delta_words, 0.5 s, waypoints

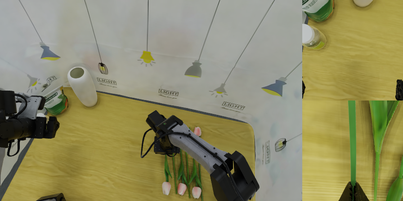R 84 834 223, 4 100 -4, 100 -4 -6, 4. L -356 625 257, 3 89 46, 100 0 -6, 94. Camera 895, 2 87 50, 100 -2 0

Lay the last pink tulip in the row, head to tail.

R right 13 down 42 away 4 tipaway 1 tipleft 2 close 4 L tipaway 0
